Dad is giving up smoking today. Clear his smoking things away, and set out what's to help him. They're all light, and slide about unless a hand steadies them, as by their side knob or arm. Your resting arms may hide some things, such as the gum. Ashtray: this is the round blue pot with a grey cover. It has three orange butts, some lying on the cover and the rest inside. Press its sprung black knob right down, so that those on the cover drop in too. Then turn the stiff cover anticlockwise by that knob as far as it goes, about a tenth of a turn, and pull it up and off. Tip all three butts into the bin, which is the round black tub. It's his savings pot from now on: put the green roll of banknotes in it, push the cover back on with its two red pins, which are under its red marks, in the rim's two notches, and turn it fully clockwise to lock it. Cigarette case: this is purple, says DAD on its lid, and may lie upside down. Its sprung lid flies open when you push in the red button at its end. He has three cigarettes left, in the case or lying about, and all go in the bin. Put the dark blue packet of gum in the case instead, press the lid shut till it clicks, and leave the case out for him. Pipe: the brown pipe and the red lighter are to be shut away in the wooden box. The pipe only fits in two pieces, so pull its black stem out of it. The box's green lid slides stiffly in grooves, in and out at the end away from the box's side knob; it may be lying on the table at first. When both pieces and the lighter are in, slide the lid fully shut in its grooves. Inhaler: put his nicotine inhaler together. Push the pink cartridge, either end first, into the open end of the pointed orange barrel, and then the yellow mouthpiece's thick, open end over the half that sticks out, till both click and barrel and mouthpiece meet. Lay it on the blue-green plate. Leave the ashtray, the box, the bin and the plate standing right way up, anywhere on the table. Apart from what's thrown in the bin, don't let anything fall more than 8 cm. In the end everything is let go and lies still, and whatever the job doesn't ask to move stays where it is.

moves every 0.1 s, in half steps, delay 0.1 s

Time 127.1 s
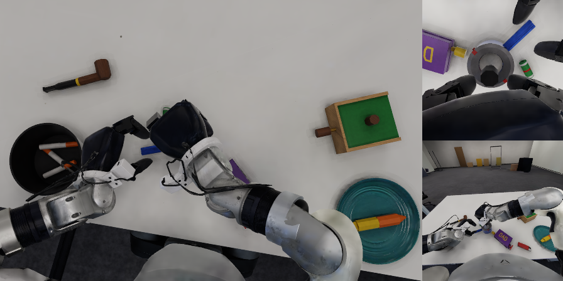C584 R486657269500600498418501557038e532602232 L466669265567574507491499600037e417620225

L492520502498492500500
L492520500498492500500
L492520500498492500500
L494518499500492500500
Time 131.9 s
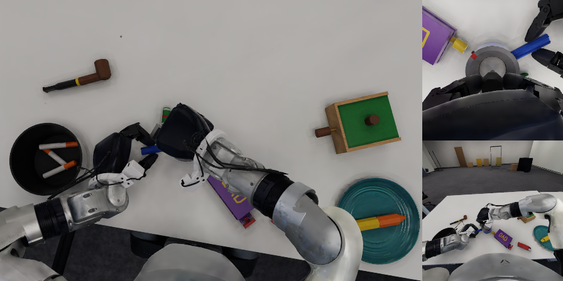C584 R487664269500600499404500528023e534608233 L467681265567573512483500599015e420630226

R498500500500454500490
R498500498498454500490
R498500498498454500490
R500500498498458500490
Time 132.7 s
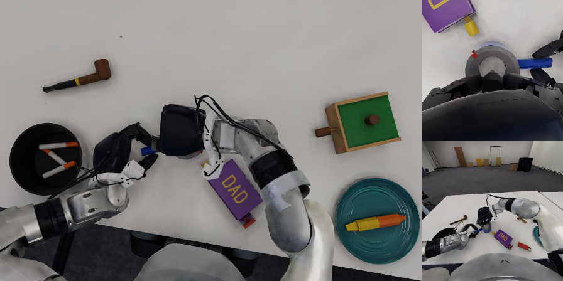C584 R486664270500600500402500482023e528614235 L468681265567573511483500599015e420630226

R499484496496502501490
R499468496496506501490
R497454496498506502490
R506434491499506504490 L496502501
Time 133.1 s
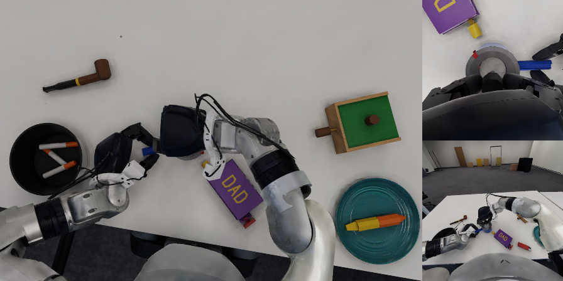C584 R487661269502600499402502482023e529612235 L468680265568572511484500599015e420630226

R516422487 L494502499
R514440491
R516454478497500507490e539474484 L508496498
R532458467e554472476 L510496498
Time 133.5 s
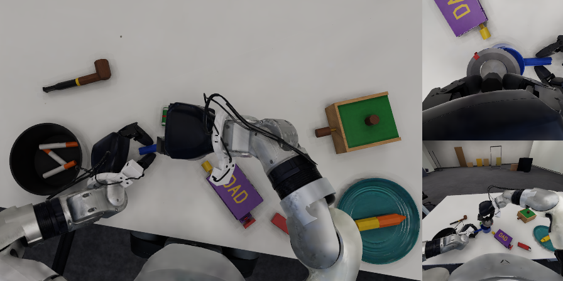C584 R491651267503600499401502484023e534604232 L466681265566574512482500598015e419630226

R537456472 L508498498
R537470464 L506498499
R544480458
R553482458
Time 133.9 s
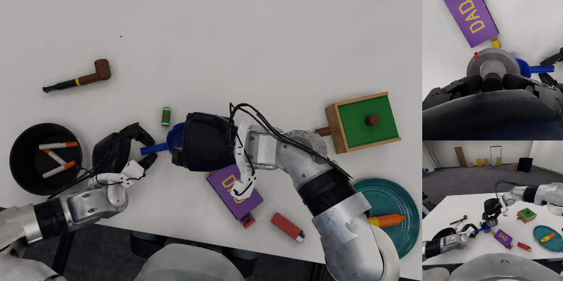C584 R499646262501600498401501484023e543600228 L467681265567573512483500599015e420630226

R530490469
R521490475
R522488479
R526484480
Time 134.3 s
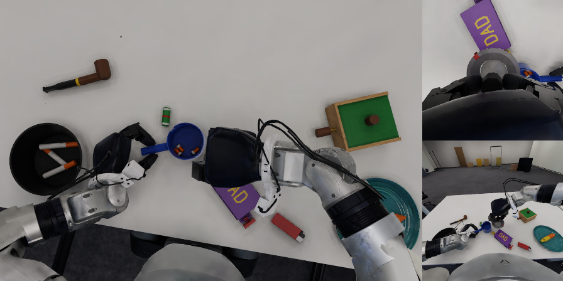C584 R507644256502600498401501484023e550598223 L467681265567573512483500599015e420630226

R516488480
R513488485
R510490488
R508490490
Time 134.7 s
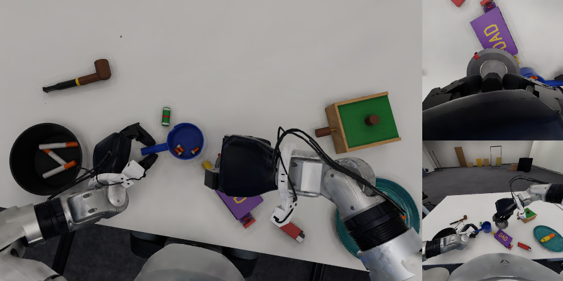C584 R511643254502600498401501484023e554597219 L467681265567573512483500599015e420630226

R506490491
R506490491
R506490491
R501490494
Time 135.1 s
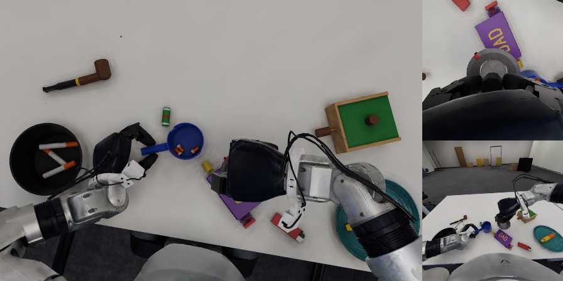C584 R514642252502600498401501484023e556596217 L467681265567573512483500599015e420630226

R495492497
R494494499
R494494501
R494494501
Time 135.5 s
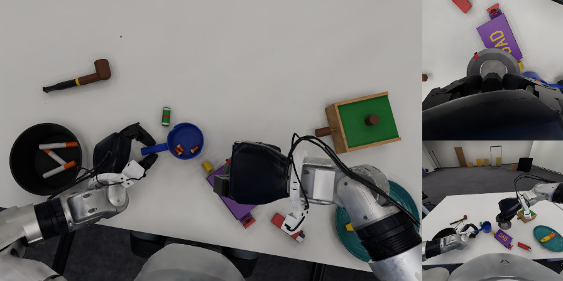C584 R515642251502600498401502484023e556596216 L467681265567573512483500599015e420630226

R492494502
R494494501
R494494501
R496496501
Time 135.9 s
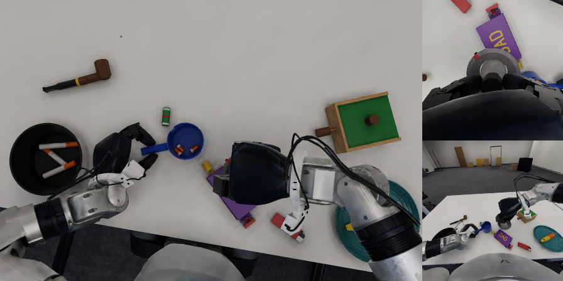C584 R514641251501600498401501484023e556596216 L467681265567573512483500599015e420630226

hold
hold
hold
hold
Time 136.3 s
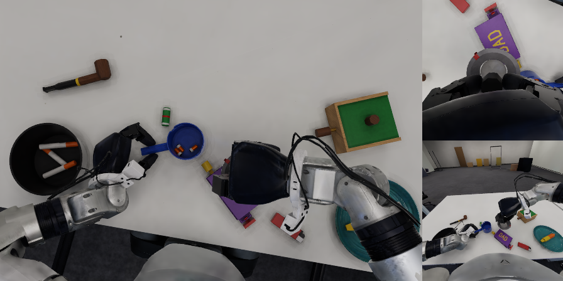C584 R514641251500600498401500484023e556596216 L467681265567573512483500599015e420630226

hold
hold
hold
hold
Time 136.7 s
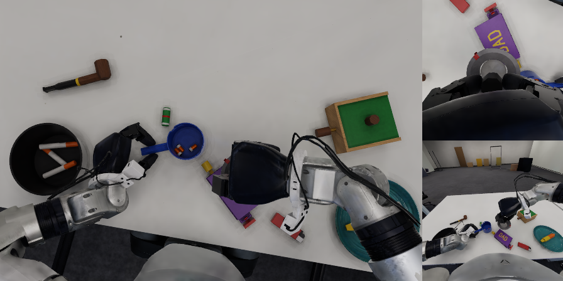C584 R514641251500600498401500484023e556596216 L467681265567573512483500599015e420630226

hold
hold
hold
hold
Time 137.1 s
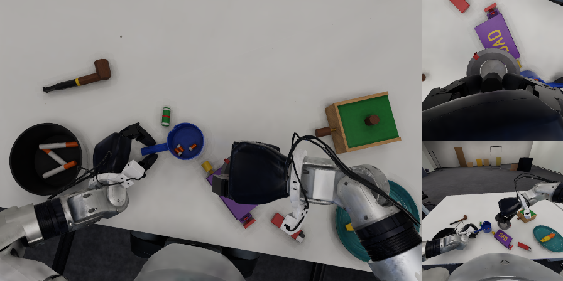C584 R514641251500600498401500484023e556596216 L467681265567573512483500599015e420630226

hold
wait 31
L477466519504510509490
L453432539510520518490
L428412546512526530490
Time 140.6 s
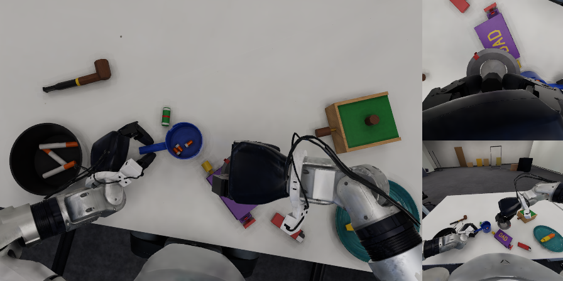C584 R514641251500600498401500484023e556596216 L465678267565575510486499599015e419626226

L425412540511528532490
L416420528506522538490
L408422521505518542490
L403428514501514545490
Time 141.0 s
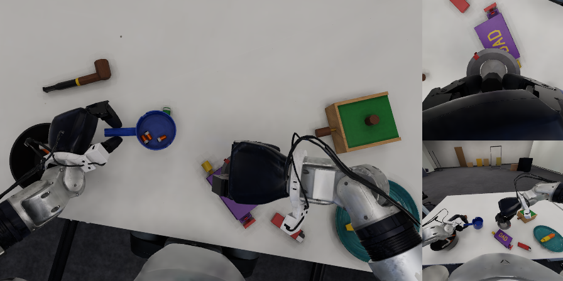C584 R514641251500600498401500484023e556596216 L451663273551586505501494600015e415611220

L400428509499512545490
L405432504499508545490
L406432499500506547490
L411438496498506547490
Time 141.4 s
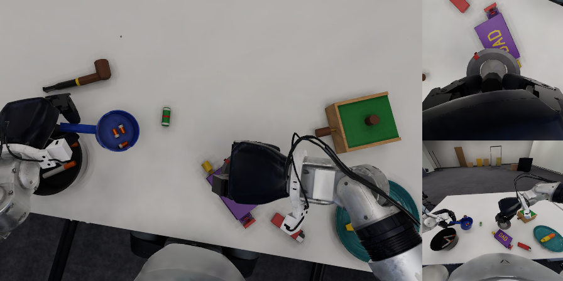C584 R514641251500600498401500484023e556596216 L435651273527596500510498599015e415602212

L413438494498504547490
L418444491496504548490
L422448490496502548490
L429456491493502546490
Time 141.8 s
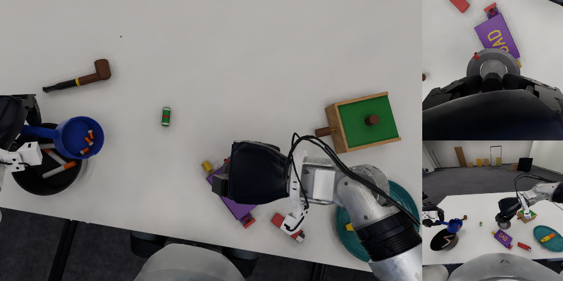C584 R514641251500600498401500484023e556596216 L422643270501600494514506599015e416598207

L428462489491500547490
L434468489491502547490
L439470490491502547490
L447476493489504547490
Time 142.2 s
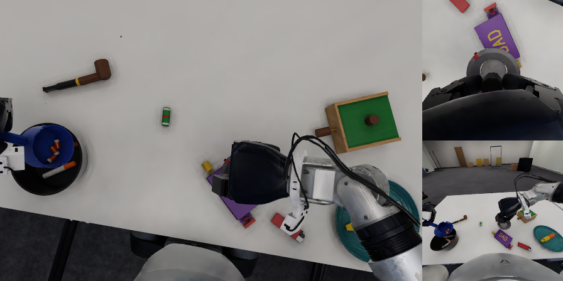C584 R514641251500600498401500484023e556596216 L412638267475596488516517597015e417596205

L450476494489504547490
L461478498489504547490
L470482502491506545490
L483486506491510545490
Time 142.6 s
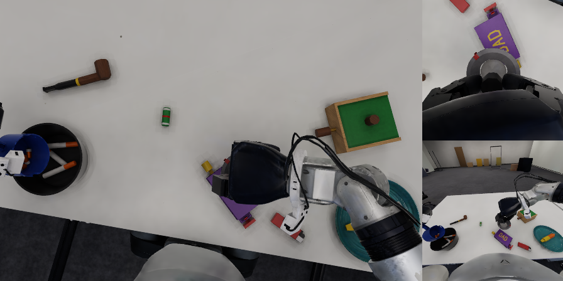C584 R514641251500600498401500484023e556596216 L406636266451585481515529594015e417596206

L488486509491510545490
L498488511491512545490
L505490513491512545490
L513490514493514544490
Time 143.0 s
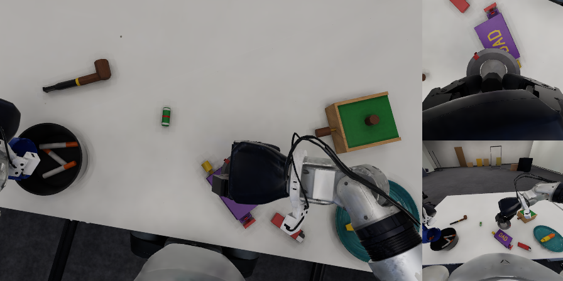C584 R514641251500600498401500484023e556596216 L406637267430568480514541590015e416599209

L517490513493514544490
L519490512495514544490
L523492512495516546490
L527492511497516546490
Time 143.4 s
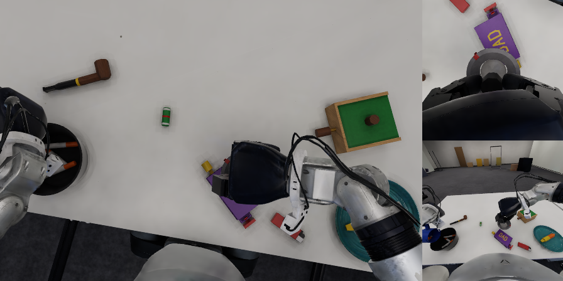C584 R514641251500600498401500484023e556596216 L411637269414548484513551585015e415604214

L530490508499516545490
L532492506499516545490
L531496504499516545490
L533500503501518545490
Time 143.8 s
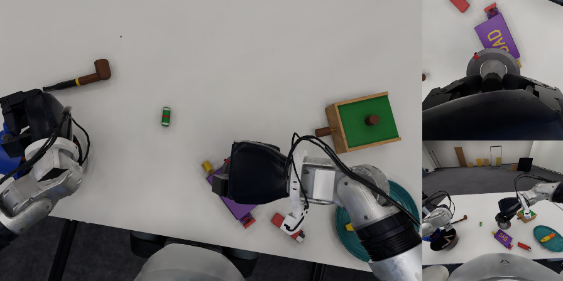C584 R514641251500600498401500484023e556596216 L417638270403525494510557582015e415610220

L533500501501518545490
L533502499503518544490
L528502498503514542490
L520500500505510532490
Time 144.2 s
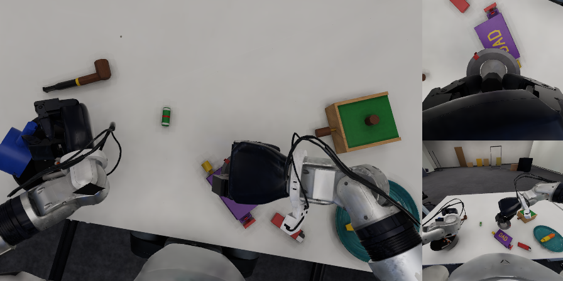C584 R514641251500600498401500484023e556596216 L424640270400501506505560580015e417616225

L514498499504508530490
L512496499506508527490
L516498501505510525490
L512496499504508520490
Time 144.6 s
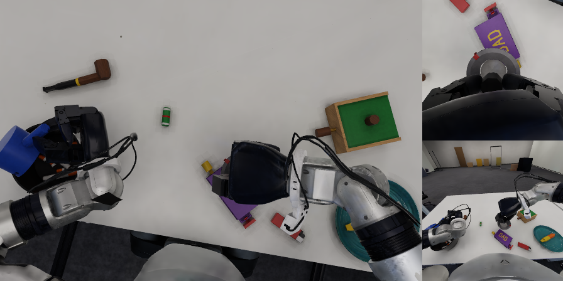C584 R514641251500600498401500484023e556596216 L427641269402485512500560580015e418620228

L512496499505508523490
L513496501506510527490
L515496503506510529490
L507494503506506521490
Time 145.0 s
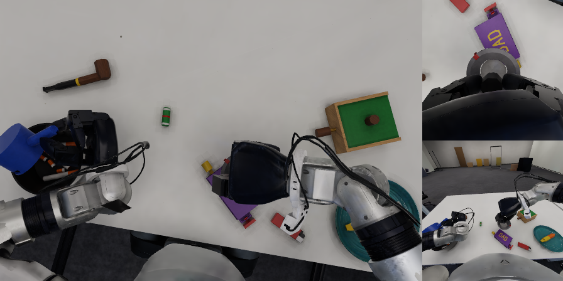C584 R514641251500600498401500484023e556596216 L430641269406472518498559580015e420622229

L502494502506502511490
L498492500505500505490
L498494500
L498496500
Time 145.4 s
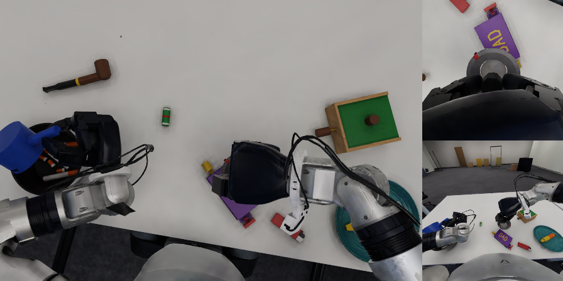C584 R514641251500600498401500484023e556596216 L431641269408466520496558581015e420623230

L498496502
L498496502
L498496500
hold
hold
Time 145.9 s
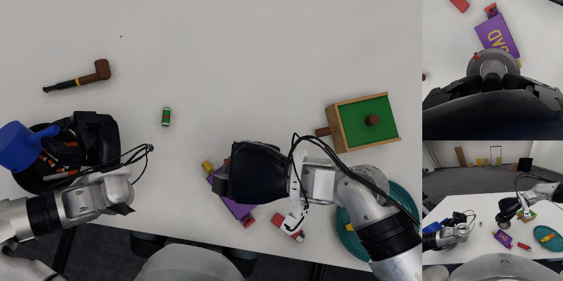C584 R514641251500600498401500484023e556596216 L431641269408465519495557582015e420623230

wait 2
L509496514501498484490
L518492527499498467490
L525490532498496453490
L525490530498494451490
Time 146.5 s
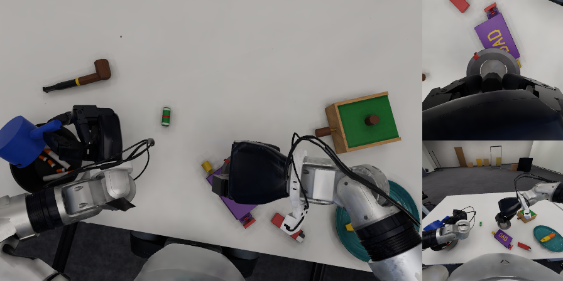C584 R514641251500600498401500484023e556596216 L433639272405474518500556583015e421622231

L528492527498494451490
L528490525498492451490
L529492522498494449490
L529494522498494449490
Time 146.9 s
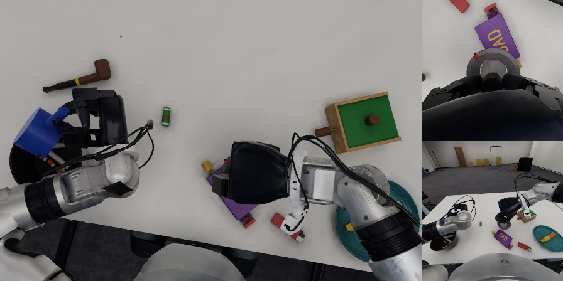C584 R514641251500600498401500484023e556596216 L437637276401501515513555583015e424621234

L531500520498494449490
L533502520498494449490
L535506519496494450490
L535510519496494450490
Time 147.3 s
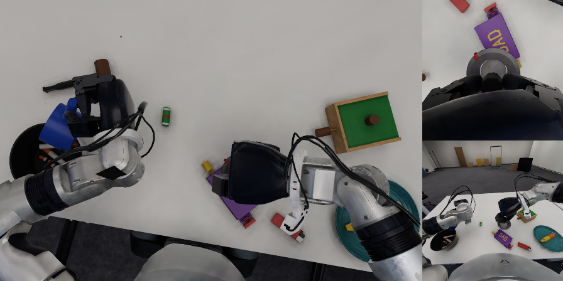C584 R514641251500600498401500484023e556596216 L442637280405528511524551583015e426621237

L534514517494494450490
L536514517493494448490
L538516515493494448490
L538518515493494448490
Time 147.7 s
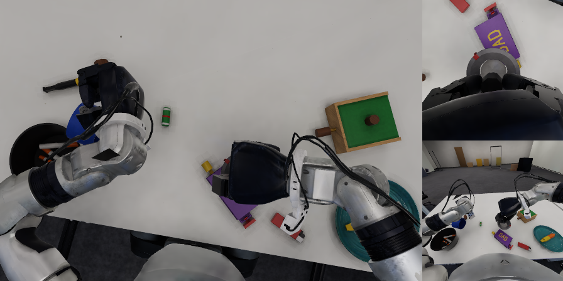C584 R514641251500600498401500484023e556596216 L448640282416553505534546582015e428622239

L540522514494494450490
L540524514492494451490
L542526514491494449490
L541526512491494449490
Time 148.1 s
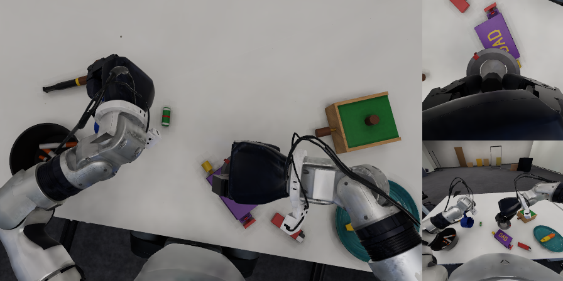C584 R514641251500600498401500484023e556596216 L454645284433574500543539582015e431625240

L543528511491492449490
L545526511492492451490
L545528511492492451490
L547528509491492449490
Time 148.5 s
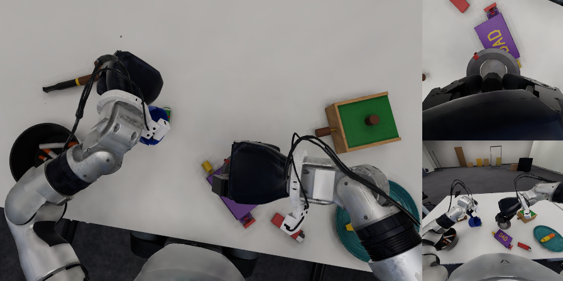C584 R514641251500600498401500484023e556596216 L462650286456590493549531582015e434630241

L549530508491492449490e522542497
L553532507491492449490e525544495
L553530507492492451490
L550528506492490453490
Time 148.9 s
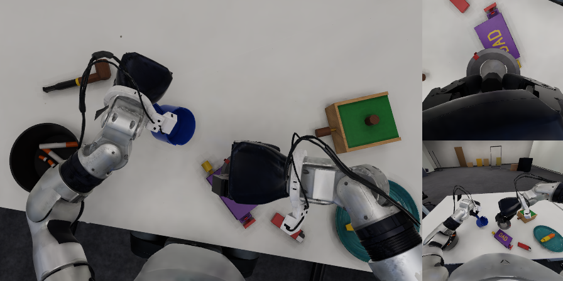C584 R514641251500600498401500484023e556596216 L470657287483597485552522583015e437636240

L556532503492490451490
L557534500492490451490
L559532498492490451490
L560530495490490453490
